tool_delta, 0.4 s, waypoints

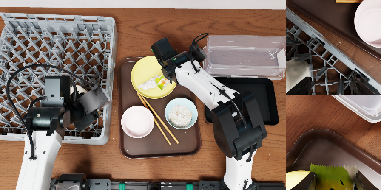R 152 824 389, 35 83 43, 60 15 -78, 33. L -157 731 205, 30 88 36, 58 13 -80, 41. Camera 902, 0 95 32, 100 0 0

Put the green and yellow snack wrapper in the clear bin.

R580498399503502514495 L516634527484515537499
